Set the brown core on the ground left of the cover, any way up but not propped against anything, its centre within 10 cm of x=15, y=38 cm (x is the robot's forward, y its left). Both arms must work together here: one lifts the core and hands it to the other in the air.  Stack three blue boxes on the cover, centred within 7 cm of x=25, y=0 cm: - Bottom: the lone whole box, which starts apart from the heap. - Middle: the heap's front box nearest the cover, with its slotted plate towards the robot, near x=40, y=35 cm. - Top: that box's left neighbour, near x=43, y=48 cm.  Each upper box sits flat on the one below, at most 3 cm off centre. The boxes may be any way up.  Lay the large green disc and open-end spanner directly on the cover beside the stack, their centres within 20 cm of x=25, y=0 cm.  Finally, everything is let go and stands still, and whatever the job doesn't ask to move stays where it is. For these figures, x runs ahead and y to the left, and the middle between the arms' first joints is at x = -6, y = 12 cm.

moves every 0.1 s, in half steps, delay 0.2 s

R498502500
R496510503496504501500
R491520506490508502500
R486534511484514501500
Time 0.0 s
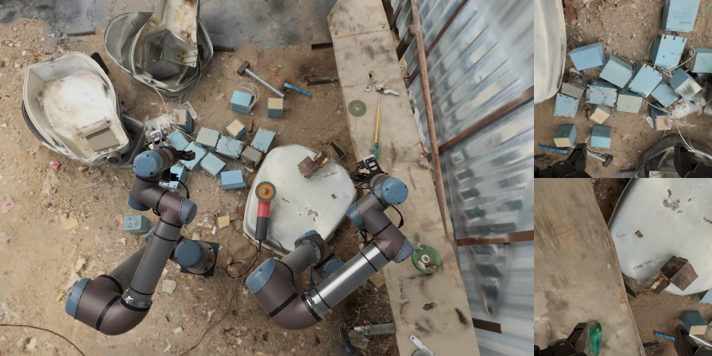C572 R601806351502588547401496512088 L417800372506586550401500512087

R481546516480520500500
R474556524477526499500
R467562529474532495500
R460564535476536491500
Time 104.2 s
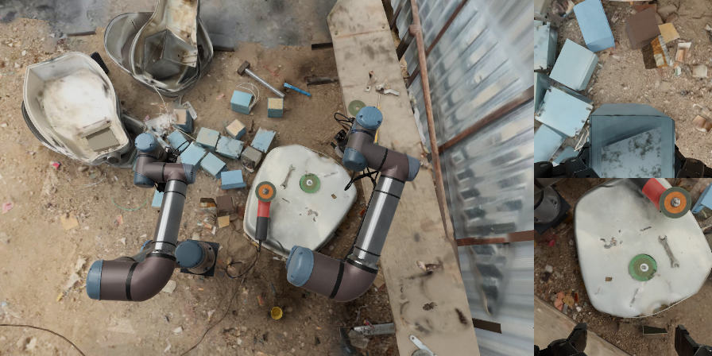C572 R581802369500600499438501579088 L395853372499600502477501403074

L712504554502530500490
L749506539502534500490
L778508517502538500490
L726506507502530500490
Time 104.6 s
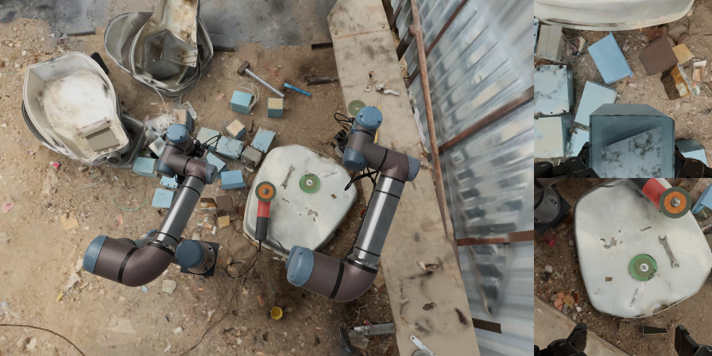C572 R581802369500600499438501579088 L422853382499600503464502407074

L759508486502534500490
L777510458502536500490
L724508459502528500490
L746510434502532500490
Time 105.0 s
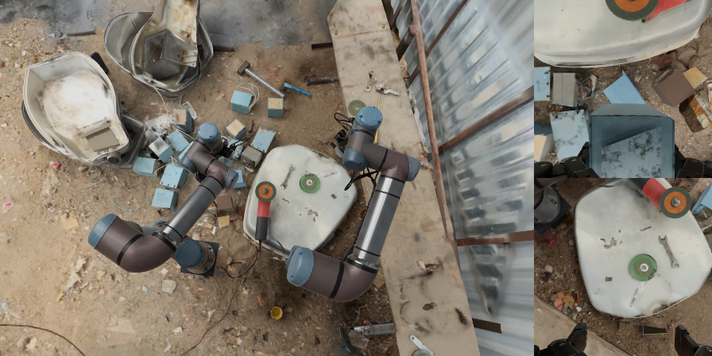C572 R581802369500600499438501579088 L455854383499600504450503414074

L753510410502534500490
L702508423502526500490
L714510398502530500490
L712512380502530500490
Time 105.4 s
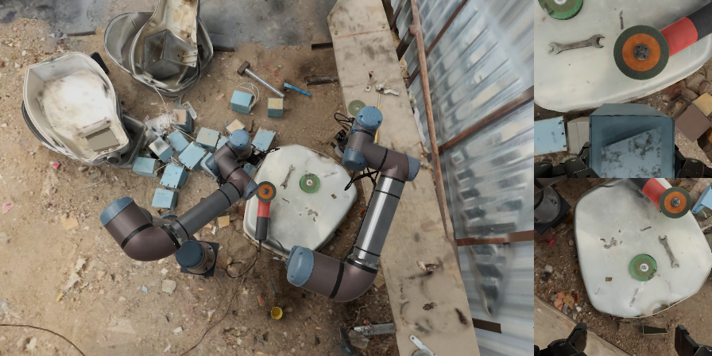C572 R581802369500600499438501579088 L482855377500600504440504420074

L717512358502532498490
L667510383502524498490
L656510377502524498490
L636510377502522498490
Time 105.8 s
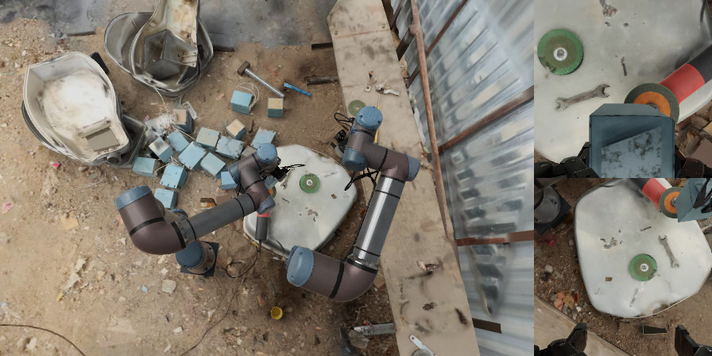C572 R581802369500600499438501579088 L507856363501600505431504428074

L626510379502520498490
L608508389502518498490
L580506414502512500490
L552504444500508500490
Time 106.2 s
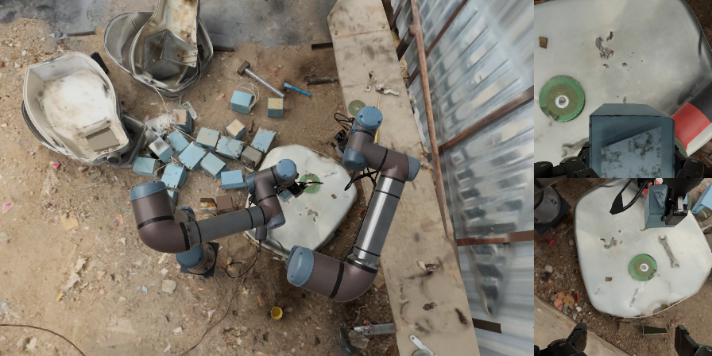C572 R581802369500600499438501579088 L524858349503600505424506435074

L528502468
L515502485
L507500492
L503500495
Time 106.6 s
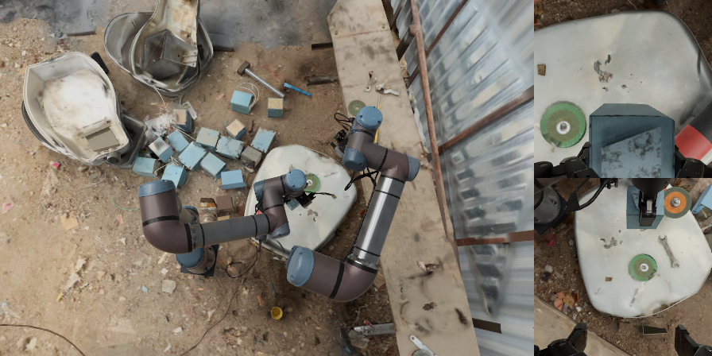C572 R581802369500600499438501579088 L532858341503600506422506438074

hold
hold
hold
L504520501
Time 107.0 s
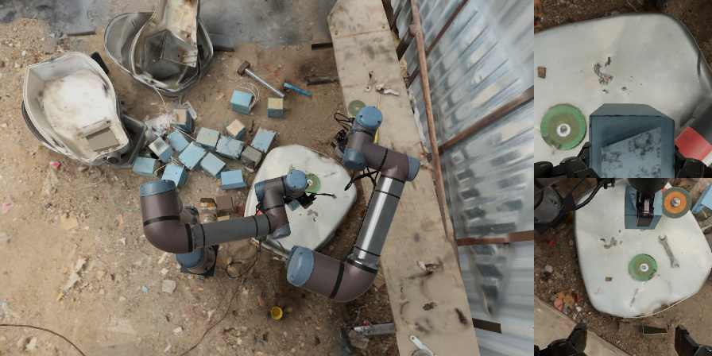C572 R581802369500600499438501579088 L533858340503600505421506438074

L518564506
L531624512
L538676515
L534696515
L523676513
L512626508
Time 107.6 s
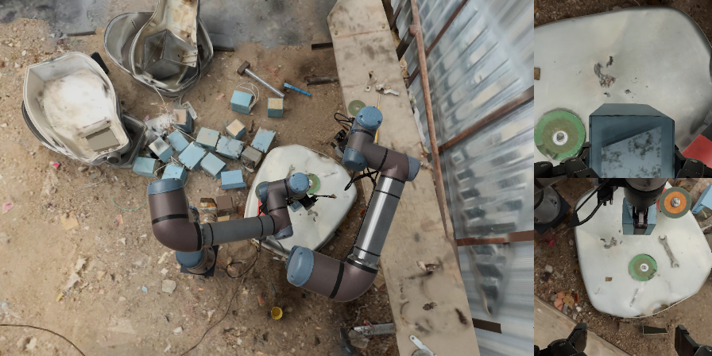C572 R581802369500600499438501579088 L536870341503600505421506438074

L503578505
L501542504
L498520502
L498510502
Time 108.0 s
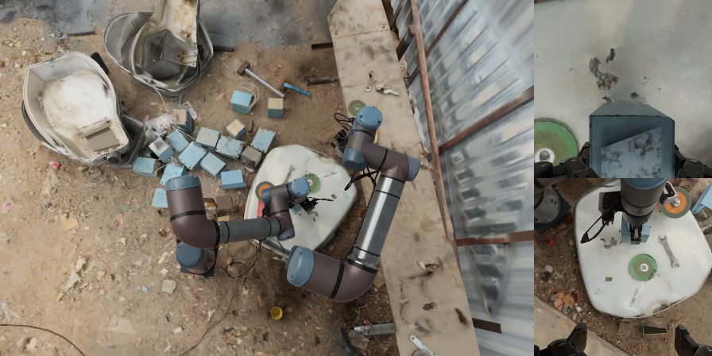C572 R581802369500600499438501579088 L539888342503600505421506438074

L498504500
hold
hold
hold
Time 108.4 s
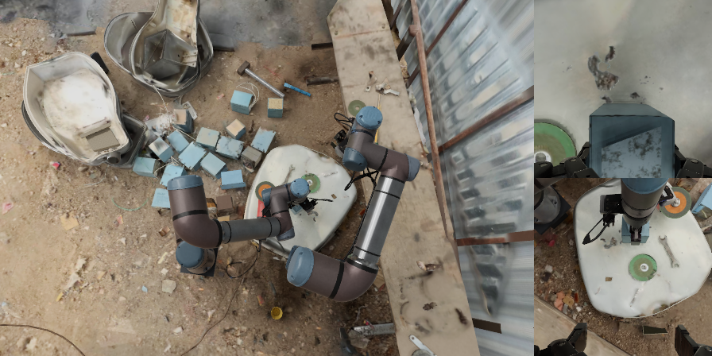C572 R581802369500600499438501579088 L538889342503600505421506438074

hold
L500498500
L500500500
L500504500
L500506502
L500508502
L500510502
L500512502
L500512500
L500512500
L500512500
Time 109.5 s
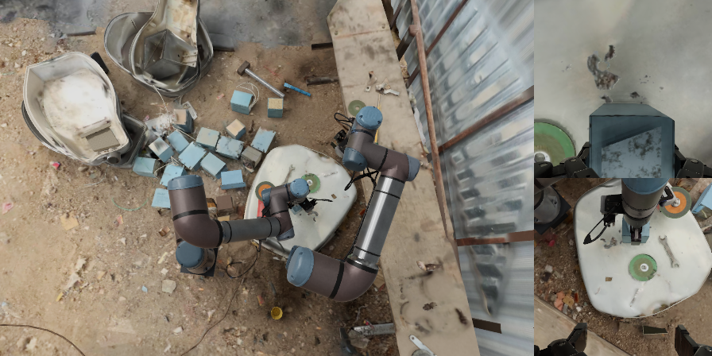C572 R581802369500600499438501579088 L538890342503600505421506438074

L500512500
L502512500
L500512500
L500500500
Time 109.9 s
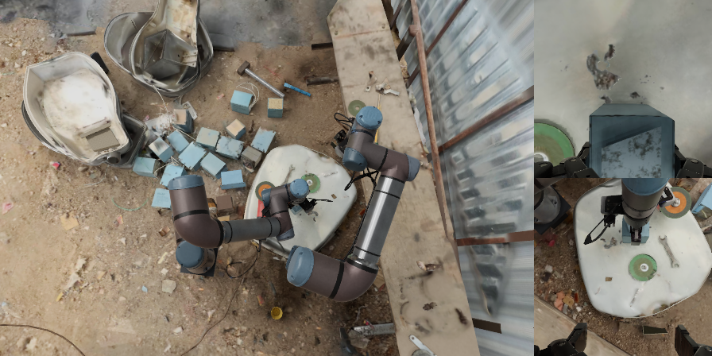C572 R581802369500600499438501579088 L538891342503600505421506438074

hold
L498498498
L498496498
hold
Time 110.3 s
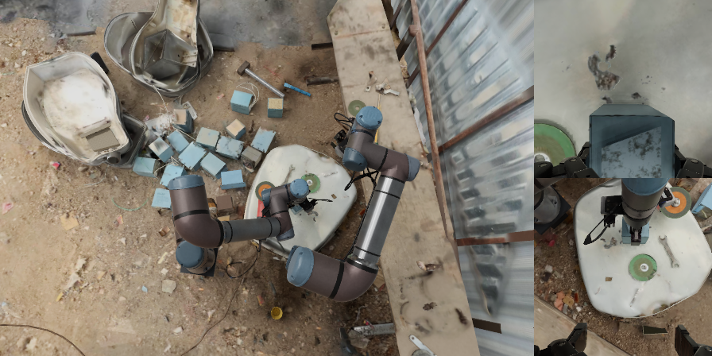C572 R581802369500600499438501579088 L539891343504600505421506438074

L500496500500500500514
L502498500500500498513
L502498500500500498513
L502500500500500498513
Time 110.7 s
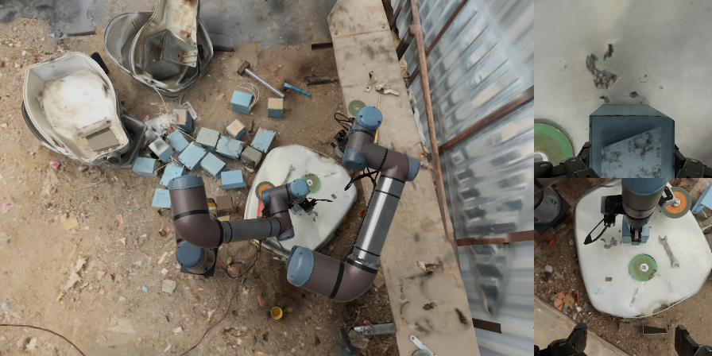C572 R581802369500600499438501579088 L538890342503600505421506438074

L502500500500500498512
L498504498
L496506499
L496506499
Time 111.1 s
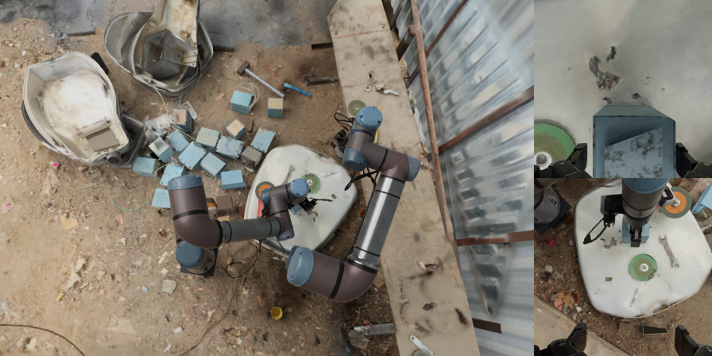C572 R581802369500600499438501579088 L539890342504600505421507438087

L496504501
hold
hold
hold
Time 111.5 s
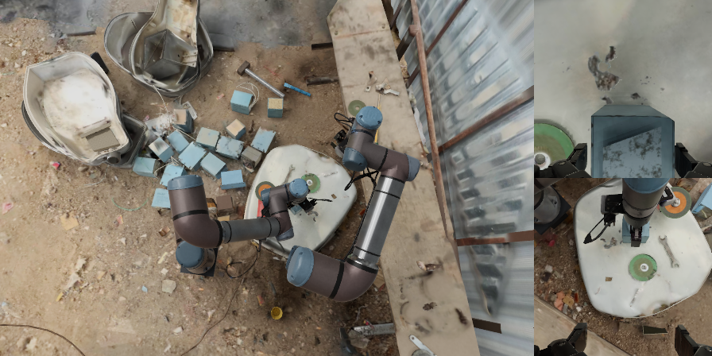C572 R581802369500600499438501579088 L538890342504600505421506438087

L500482498
L499462496
L486420503
L475382509
L448362525
L422354539
L404352551
